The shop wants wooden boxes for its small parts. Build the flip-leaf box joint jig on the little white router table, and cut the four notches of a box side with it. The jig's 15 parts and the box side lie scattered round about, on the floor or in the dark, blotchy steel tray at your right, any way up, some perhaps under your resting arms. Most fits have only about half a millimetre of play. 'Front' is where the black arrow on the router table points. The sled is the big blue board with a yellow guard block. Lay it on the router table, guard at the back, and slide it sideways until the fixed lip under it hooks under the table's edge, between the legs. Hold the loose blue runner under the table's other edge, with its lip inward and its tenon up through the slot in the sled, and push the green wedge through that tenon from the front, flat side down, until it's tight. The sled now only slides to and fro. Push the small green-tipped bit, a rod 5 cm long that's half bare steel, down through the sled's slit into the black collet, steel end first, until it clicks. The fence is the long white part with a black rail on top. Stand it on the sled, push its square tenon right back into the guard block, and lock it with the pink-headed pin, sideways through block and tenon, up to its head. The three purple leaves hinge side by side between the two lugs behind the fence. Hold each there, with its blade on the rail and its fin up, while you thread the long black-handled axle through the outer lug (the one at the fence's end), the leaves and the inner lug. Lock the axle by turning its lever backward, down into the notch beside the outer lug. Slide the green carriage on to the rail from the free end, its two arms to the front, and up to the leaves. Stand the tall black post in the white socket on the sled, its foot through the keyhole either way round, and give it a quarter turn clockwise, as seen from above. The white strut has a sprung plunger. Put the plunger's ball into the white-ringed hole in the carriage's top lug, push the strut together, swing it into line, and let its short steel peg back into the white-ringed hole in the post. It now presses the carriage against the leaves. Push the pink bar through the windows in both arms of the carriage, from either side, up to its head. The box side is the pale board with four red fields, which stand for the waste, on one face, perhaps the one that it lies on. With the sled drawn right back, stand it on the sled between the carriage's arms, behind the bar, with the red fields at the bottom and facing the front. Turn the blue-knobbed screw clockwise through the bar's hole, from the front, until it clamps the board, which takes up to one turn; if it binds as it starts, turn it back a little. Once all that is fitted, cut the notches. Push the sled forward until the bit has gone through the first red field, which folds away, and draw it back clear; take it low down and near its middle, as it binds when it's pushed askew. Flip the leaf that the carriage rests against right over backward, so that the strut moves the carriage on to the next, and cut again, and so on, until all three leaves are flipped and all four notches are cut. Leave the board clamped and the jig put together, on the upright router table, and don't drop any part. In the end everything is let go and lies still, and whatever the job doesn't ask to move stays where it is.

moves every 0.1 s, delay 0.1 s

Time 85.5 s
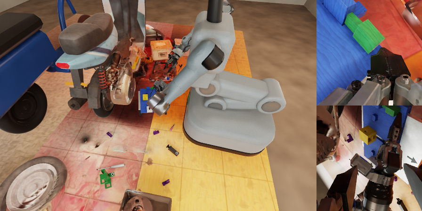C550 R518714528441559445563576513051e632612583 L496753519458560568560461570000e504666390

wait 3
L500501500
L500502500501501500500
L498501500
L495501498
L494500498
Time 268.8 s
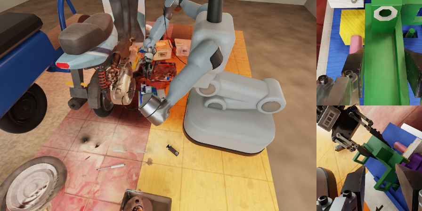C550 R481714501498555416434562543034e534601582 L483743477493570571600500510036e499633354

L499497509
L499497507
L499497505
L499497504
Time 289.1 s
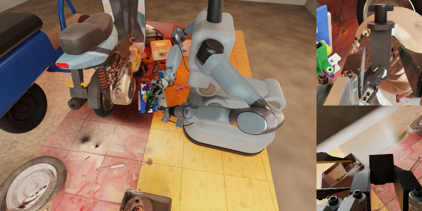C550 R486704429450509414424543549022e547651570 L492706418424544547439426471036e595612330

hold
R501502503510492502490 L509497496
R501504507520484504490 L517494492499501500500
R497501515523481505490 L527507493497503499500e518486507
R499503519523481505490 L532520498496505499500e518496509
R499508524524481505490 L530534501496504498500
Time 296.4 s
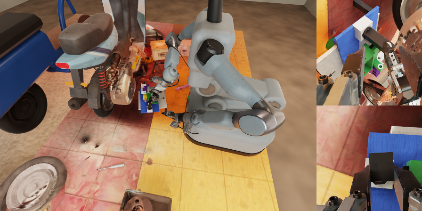C550 R484736454450586491482500598022e534659550 L511725420433551553434426487036e598618332

R499500501500510500490
R499500501500510500490
R499500501500510500490
R499501501500506500490
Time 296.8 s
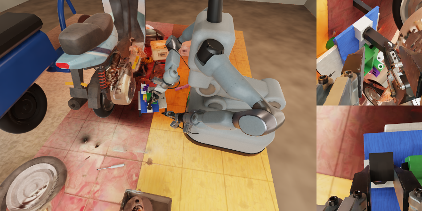C550 R484736454450586498496500600022e535662546 L511725420433551553434426487036e598618332

R500500500500500500490
R500500500500500500490
hold
hold
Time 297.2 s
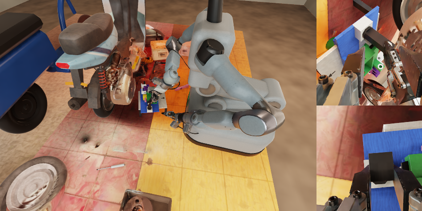C550 R484736454450586499497500600022e535663545 L511725420433551553434426487036e598618332

hold
hold
R500500500500501500514
R500500500500500500512
R500500500500500500510
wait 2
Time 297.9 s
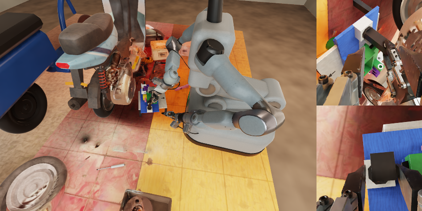C550 R484736454450586499497500600033e535663545 L511725420433551553434426487036e599618333

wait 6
R505492500 L494503494505489495500
R510483500 L488505487509478491500
R516472501494500500500 L477508477511475489500
R519466504490501500500 L467510468512475489500
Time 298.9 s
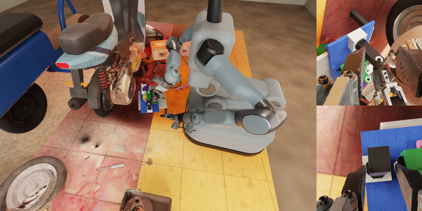C550 R487731455450587497497501600033e537661549 L507728414428555541431438462036e606623339

R520470516486502500500e517481545 L457512459509477491500e528527530
R519475524484501501500e528474558 L457515457508478492500e551547567
R517483536487501502500 L453515452508478493500
R517488536488500502500 L452515450508479493500
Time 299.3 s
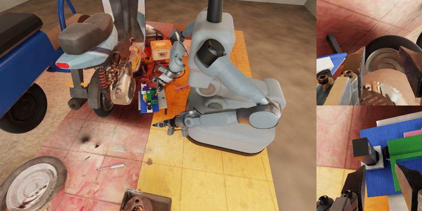C550 R494721465448584482500521598033e548652568 L492735399426562526439456434036e617638358

R516493537490500502500 L450514449507480494500e494569573
R515495539491500503500 L451515450507481494500
R514497539492499503500 L452517452507481494500
R514498540493499503500 L454518453507481494500e452550530
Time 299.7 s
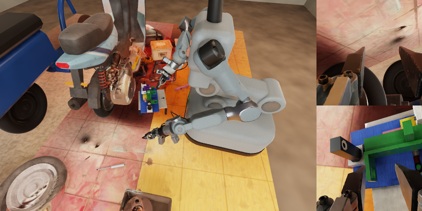C550 R499719481445578470497534594033e569637586 L473743379428568513456469416036e612663381

R512499541493499504500 L455521456508481493500
R512501541493499504500 L455522456508481492500
R510504544494498504500 L455523458508480492500e433535518
R509505545495497504500 L455525460509479492500e426532524
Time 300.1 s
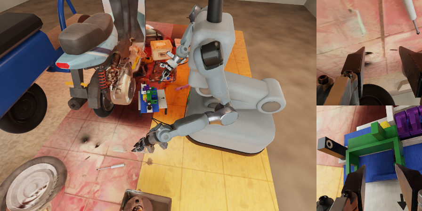C550 R504718497441570460492544589033e587620595 L456752361435576501478483404036e589678389

R508506546495497505500 L457528467511476491500
R508506545495496505500 L460530470512474489500
R508507542494492506500 L470527482509480491500e431509523
R505506538493488508500 L479523492507486494500e445504527
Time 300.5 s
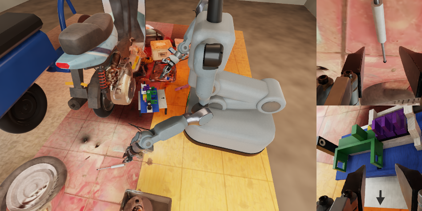C550 R507718512440560447479552583033e597609596 L440763349448585492509496400036e562686396

R503507526497493505500 L488521502505492497500
R500507514 L491517501502497499500
L497510499
L500504499e494500506
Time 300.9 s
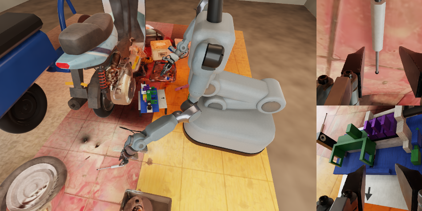C550 R507720519440556442472553580033e599607596 L437770350451587493516501401036e550687402

Le496500507
L499500502
hold
hold
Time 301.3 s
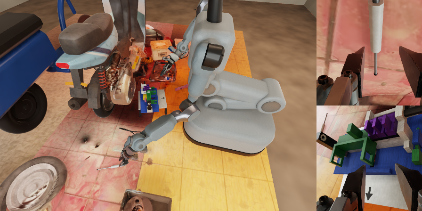C550 R508720519440556442472553580033e599607596 L437770349451587492516500401036e548686403

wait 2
L495510501
L491518502
L491519502501499499500
L494513500e481497509
L494510499e482497510
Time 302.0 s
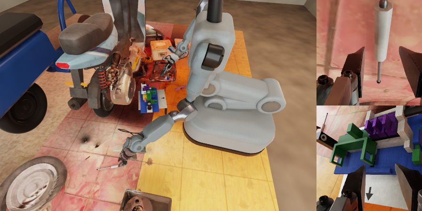C550 R508720519440556442472553580033e599607596 L434776349451587492516500401036e544686403

L494510502
L496509501
L497507498
L497505496
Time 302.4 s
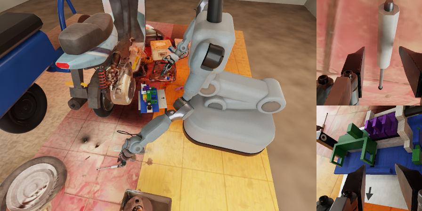C550 R508720519440556442472553580033e599607596 L432779350451587493516501401036e539685405

L497505498
L497505498
L497504498
L498503498
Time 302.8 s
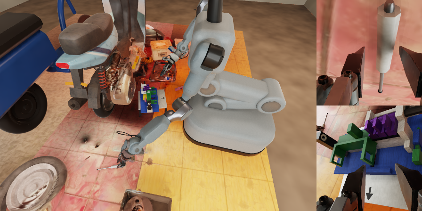C550 R508720519440556442472553580033e599607596 L431782350451587493516501401036e537685404

L499501498
L499500498
L499499497e496499503
L499499498
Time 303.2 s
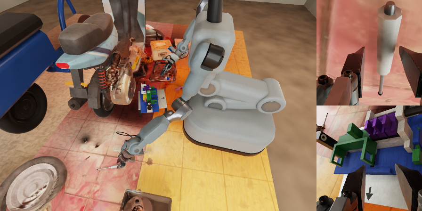C550 R508720519440556442472553580033e599607596 L430782349451587492516500401036e537684404

hold
hold
hold
L501500500499500499464
